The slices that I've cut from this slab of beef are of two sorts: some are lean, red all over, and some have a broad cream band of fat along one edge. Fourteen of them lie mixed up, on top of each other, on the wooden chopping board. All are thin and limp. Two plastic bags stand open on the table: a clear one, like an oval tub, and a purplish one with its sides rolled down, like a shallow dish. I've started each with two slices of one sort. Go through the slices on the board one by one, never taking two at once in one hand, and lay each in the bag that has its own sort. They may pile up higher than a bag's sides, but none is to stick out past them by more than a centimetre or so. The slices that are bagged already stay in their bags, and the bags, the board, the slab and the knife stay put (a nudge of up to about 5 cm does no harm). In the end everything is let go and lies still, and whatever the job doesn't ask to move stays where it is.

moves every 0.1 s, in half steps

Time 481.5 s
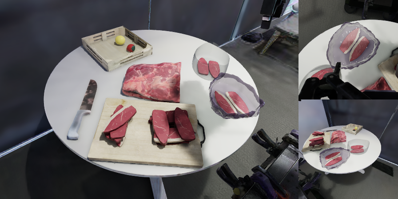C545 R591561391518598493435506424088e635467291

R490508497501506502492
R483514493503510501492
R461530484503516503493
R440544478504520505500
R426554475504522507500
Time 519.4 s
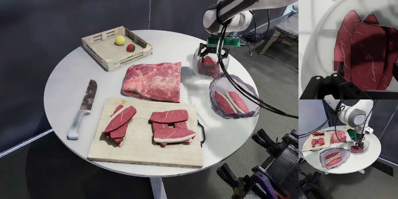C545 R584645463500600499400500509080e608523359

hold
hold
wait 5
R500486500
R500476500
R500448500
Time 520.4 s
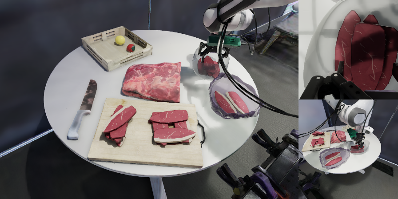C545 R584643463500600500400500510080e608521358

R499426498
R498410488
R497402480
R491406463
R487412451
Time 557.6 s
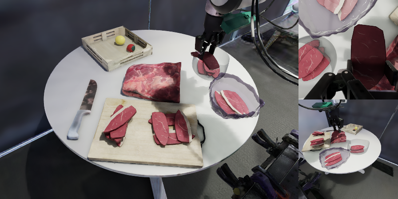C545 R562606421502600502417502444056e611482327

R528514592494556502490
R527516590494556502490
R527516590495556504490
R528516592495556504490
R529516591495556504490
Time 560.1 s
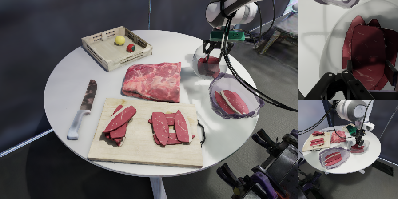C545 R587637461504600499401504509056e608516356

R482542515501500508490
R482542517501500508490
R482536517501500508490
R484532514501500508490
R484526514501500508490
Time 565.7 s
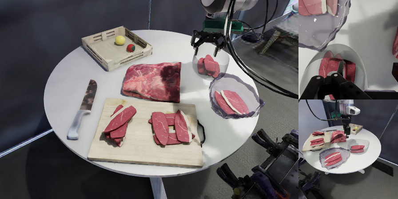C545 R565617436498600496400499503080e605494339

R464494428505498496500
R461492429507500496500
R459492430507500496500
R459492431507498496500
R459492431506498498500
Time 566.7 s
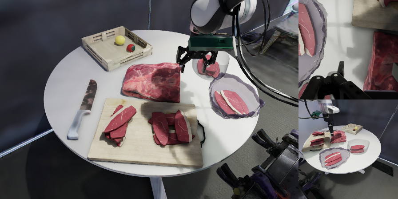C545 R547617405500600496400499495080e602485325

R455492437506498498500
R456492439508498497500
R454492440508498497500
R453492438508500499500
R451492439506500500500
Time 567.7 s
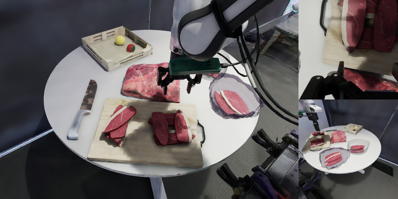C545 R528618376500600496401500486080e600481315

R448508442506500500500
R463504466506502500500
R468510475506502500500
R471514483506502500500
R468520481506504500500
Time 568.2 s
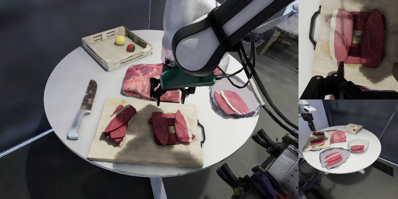C545 R522619365501600496401500483080e598481312

R471518491506504500500
R474524498506504500500
R477530506506504500500
R480532509506504500500
R481532511506504500500
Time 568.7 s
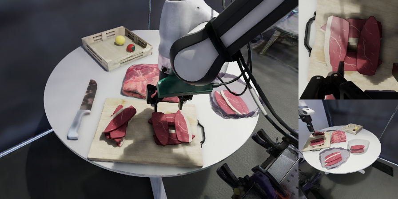C545 R520622361501600496401500483080e596482312

R478530510506504500500
R478528510506504500500
R478526510507504502500
R479524512507506502500
R481520513506506500500
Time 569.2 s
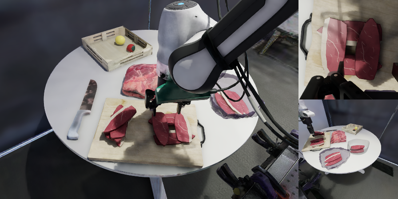C545 R520626360501600497401500483080e594483312

R482514515504504501500
R482512517504504501500
R481510519504504501500
R481508519504504501500
R481508519504504501500
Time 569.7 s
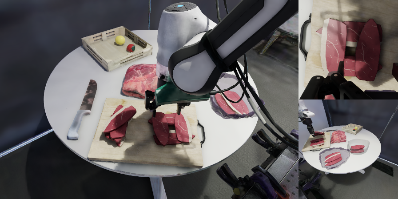C545 R519627360501600497401500483080e594483313

R482508517504504501500
R486508513
R491506510
R496502506
hold
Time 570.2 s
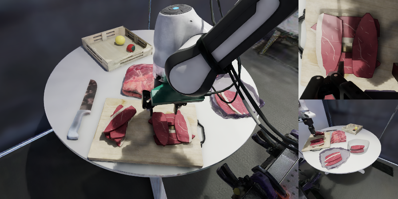C545 R517628362501600499401500485080e592485314

hold
R502496499
R504498499
R503498497
R503498497
R503498497
R503498497
R503498497
R504498499
R504498499
R504498499
R504498499
R503498497
R503498497
R502518493500500500493
R501540491500500500493
R499556492500500500495
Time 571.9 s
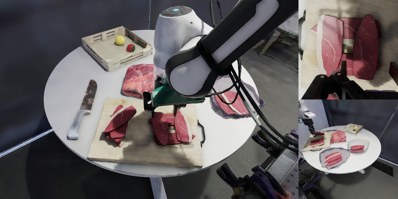C545 R518629361501600498401501485072e591486314

R494564494
R490562497
R488546502
R487538505
R485532505
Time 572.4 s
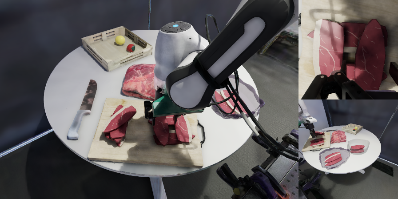C545 R519637360501600498401501485073e588489316

R486532507
R484532508
R484534508
R484534508
R482532508
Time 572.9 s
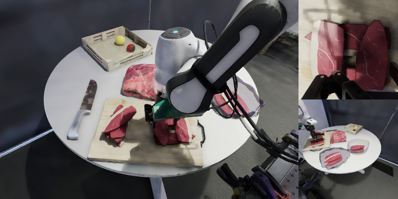C545 R519641359501600498401501485073e587491317

R482526508
R482520508
R482516508
R482514508
R486512507
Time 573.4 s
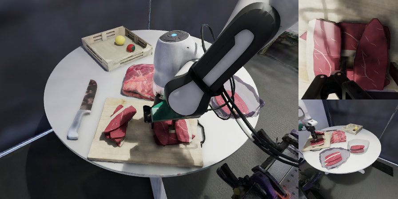C545 R518643360501600498401500485073e585492318

R491510505
R497506503
hold
R503498503
R503496503
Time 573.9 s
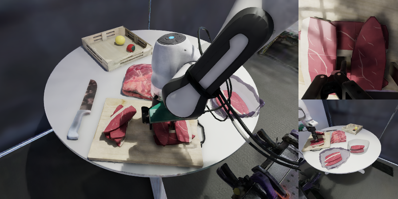C545 R517644360501600499401500485073e584494318

R503496501
R502496499
R501496497
R501496497
R501496497
R502496499
R502496499
R502496499
R502496499
R502496499
R502496499
R501498497
R503498497
R503500497
R503500497
R503500497500498500460
R503500497500498500460
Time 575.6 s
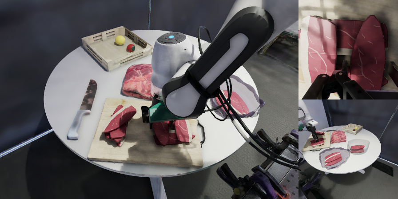C545 R516644361500600499401500485064e584493318

R503500497500498500460
R504498499500498500468
R502498499500498500471
R502498499500498500471
R502488499500498500471
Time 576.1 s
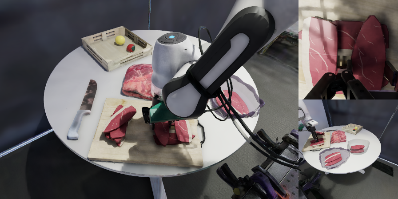C545 R517644360501600499401500485056e584493318

R500476500
R500448500
R502424499
R504406501
R508398499
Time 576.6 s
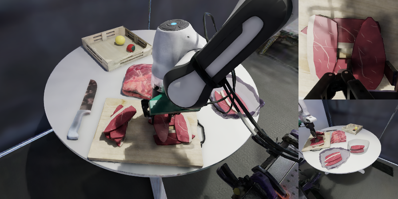C545 R516634361499600500401499485056e589488315

R514398504
R518400511499500498490
R527408522
R533412533499502496490
R541424545
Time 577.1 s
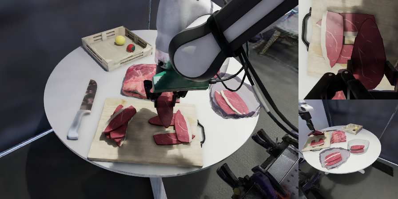C545 R518616364500600500401500486056e598480310

R547434556497502497490
R551452567497504499490
R553464573
R551480575497504499490
R551488573496504499490
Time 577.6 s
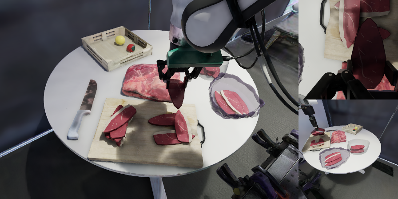C545 R528608377500600501401500490056e604477311

R547494575496504499490
R543496576496504499490
R540496579494504500490
R537498582494506500490
R536500585494506500490
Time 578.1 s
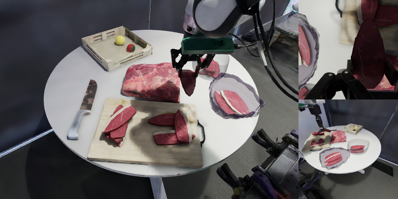C545 R540607391501600502400501494056e607477314

R534504586494506502490
R533508588494504502490
R531510589494504502490
R531510591494504500490
R531510591494504500490
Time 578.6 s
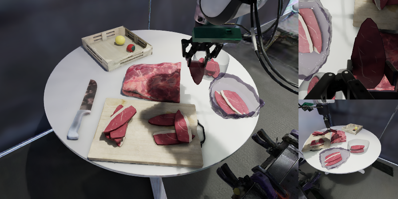C545 R549606404501600502400501498056e608479318

R531512591494504500490
R532512593494504502490
R532512593494506502490
R533512595494506502490
R533512595494504502490
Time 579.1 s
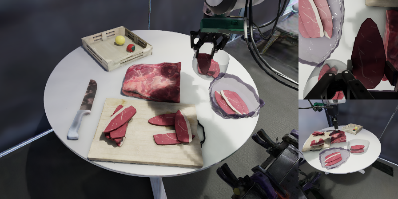C545 R560606420501600501400501503056e608482325

R531512595494504502490
R531512595494504502490
R533514595494504502490
R533514596494504502490
R533514596494504502490
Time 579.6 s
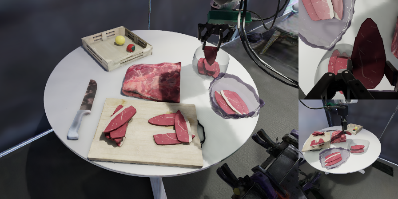C545 R569606435501600501400501507056e608487332

R533516596494504502490
R531518597495502504490
R531524597495502504490
R531530597
R530544593
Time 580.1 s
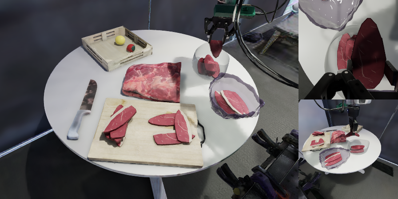C545 R579606449501600501401501510056e609494341

R529556591
R522574581
R516588571
R504600554
R495606542
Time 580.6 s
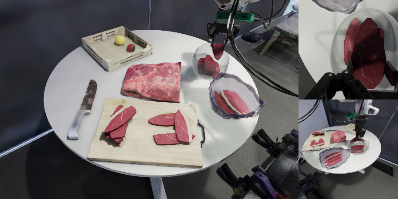C545 R586618459503600499401503510056e609504350

R486604532
R483594529500498506490
R482582527502498506490
R484560527503498508490
R483550525503500508490
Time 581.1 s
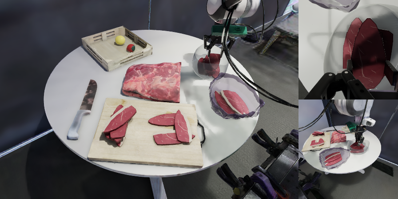C545 R586631460504600498401504510056e607513354

R485544524503500508490
R484544522503500508490
R484544522501500508490
R486544522501500508490
R486542522501498508490
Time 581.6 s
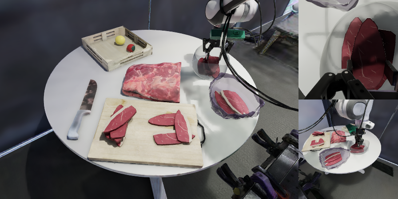C545 R586635460503600498401504510056e607515355

R486542522503498508490
R486540522503498508490
R486534520503498508490
R486528520503498508490
R486524520501500508490
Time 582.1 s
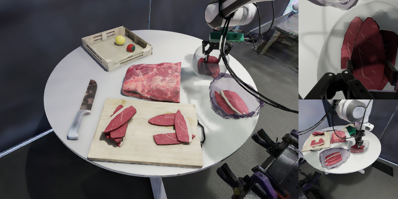C545 R586638460503600499401503510056e607517356

R486522520501500508490
R486522520500500506490
R487522517500498506490
R490522514
R493516511
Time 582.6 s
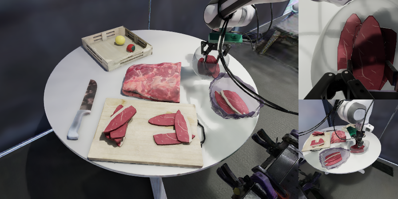C545 R585640462501600499400501510056e607519357

R496508508
R497500503
R498496501
R499496498
R501496496
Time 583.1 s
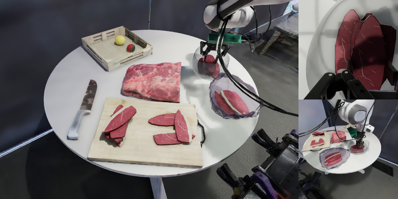C545 R584641463500600499400500509056e607521358

R502498493
R502498493
R502498493
R502498493
R502498493
R502498493
R502498493
R502498493
R502498493
R502498495
R501496496
R501496496
R501496496
R501496497
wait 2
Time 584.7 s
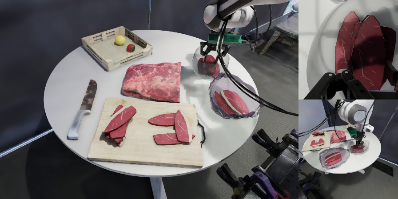C545 R584641463500600499400500509056e607521358

hold
hold
hold
R502500499500500500524
R502500499500500500524
R500500500500500500524
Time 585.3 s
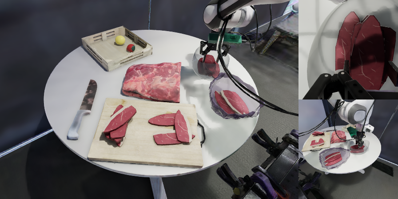C545 R584641463500600499400500509069e607520358

R501500502500500500516
R501502502500500500506
R501502502
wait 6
R500490500
R500478500
R499450498
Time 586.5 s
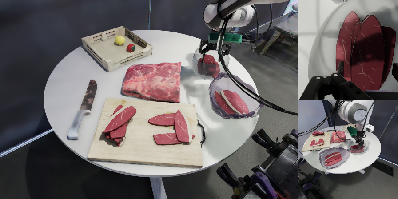C545 R584640463500600499400500509080e607519357

R499424496
R493406486
R491400474
R484410455
R481420439
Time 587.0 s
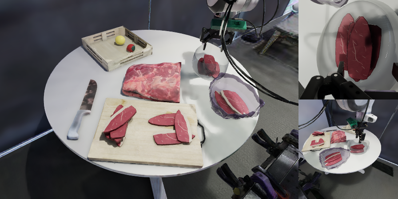C545 R582624461499600499400499509080e608510353

R475440422
R474454412
R471470404
R471480404502502495500
R472488408505502496500
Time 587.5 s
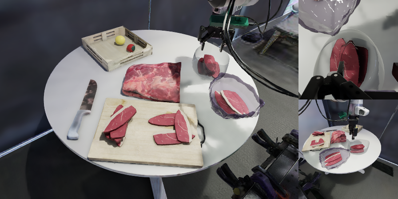C545 R575617446499600496400499506080e606499344

R471492410507500496500
R472494412508500497500
R470494413509500497500
R468492414510500499500
R466492414510500499500
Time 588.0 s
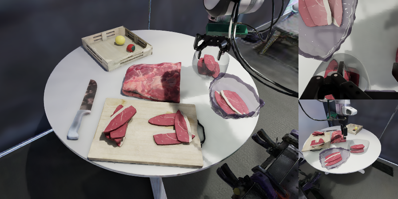C545 R568617429500600496400500504080e605490335

R466490414508500499500
R465490417508500499500
R463490418508500499500
R464490419508500499500
R461490418508500499500
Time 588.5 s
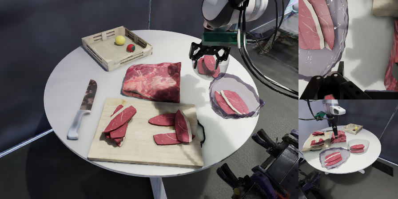C545 R561617412501600495400501501080e605484327

R462490420509500501500
R460488421509500501500
R463488422509500501500
R461488423511500501500
R461490423511500501500
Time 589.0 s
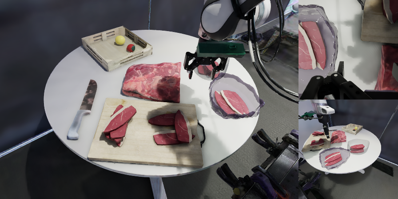C545 R553617396501600495400501498080e606480319

R458490421509500501500
R458490421510500503500
R459492423510500503500
R459494425510500503500
R459500425510500503500
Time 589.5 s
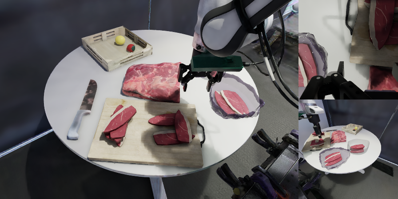C545 R546618379502600495400501495080e606477313

R458504428510500503500
R469500452510502503500
R471506459508502504500
R472508467508502504500
R472512469508504504500
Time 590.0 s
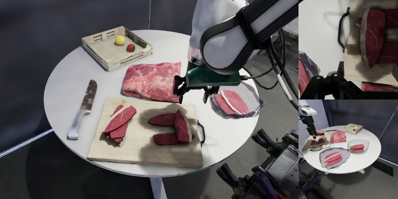C545 R542620368502600496400502494080e605476310

R476508479508504504500
R476514487508504504500
R479518495508504504500
R480522498508504504500
R479524501508504504500
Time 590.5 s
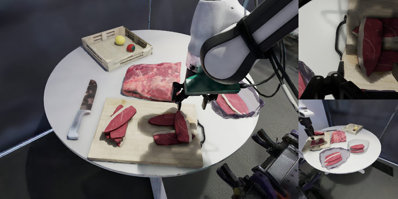C545 R541623364502600496400502494080e604477309

R480524503508504504500
R478524503508504504500
R478524503508504504500
R477522502508504504500
R478516503508504504500
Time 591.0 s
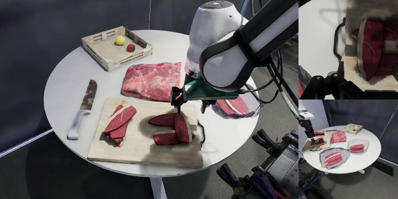C545 R540626362502600496400502494080e602478310

R479512507508504504500
R480508509508502504500
R481506511508502504500
R481506511508502504500
R482506510508504504500
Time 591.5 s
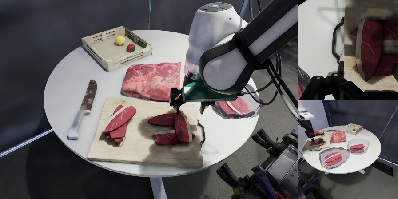C545 R539627363501600498400501494080e602478310

R486506507
R489504504
R494502502
R497500503
R499498503
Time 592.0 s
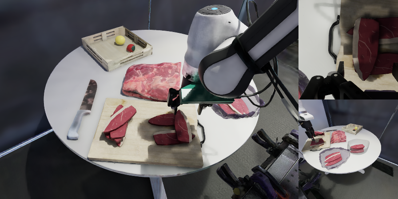C545 R538627363500600500400500495080e601479311

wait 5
R497520499
R496542495497498499500
R496540495
R496550495
R495550498
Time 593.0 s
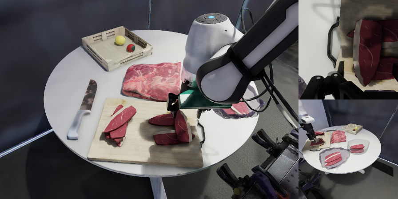C545 R538633362501600499400501495080e598481313

R493548498
R493536498
R494532500
R494526500
R494524500
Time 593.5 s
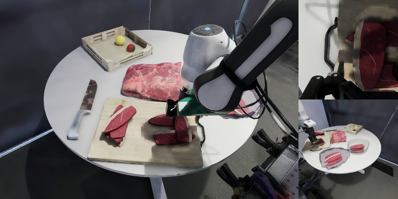C545 R538639362501600500400501494080e594484315

R496524499
R496524499
R496526499
R496524499
R496518499
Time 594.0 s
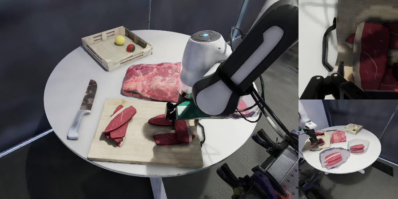C545 R537642362501600500400501494080e592486316

R496512499
R496506499
R496504499
hold
hold
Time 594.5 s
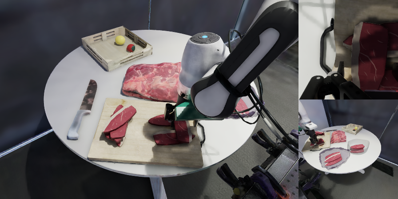C545 R537643362501600499400501495080e591487317

hold
hold
hold
hold
hold
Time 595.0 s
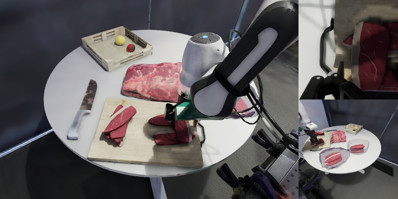C545 R537644362500600499400500495080e591487317

hold
hold
R500498500500500500460
R500498500500500500460
R500498500500500500460
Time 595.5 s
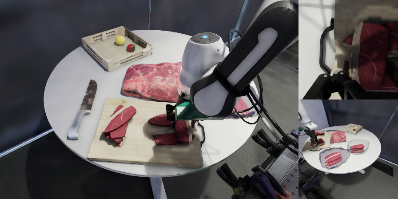C545 R537644362500600499400500494061e591487317

R502498499500500500461
R502498499500500500471
R502500499500500500471
R502488499500500500471
R502476499
R507448502
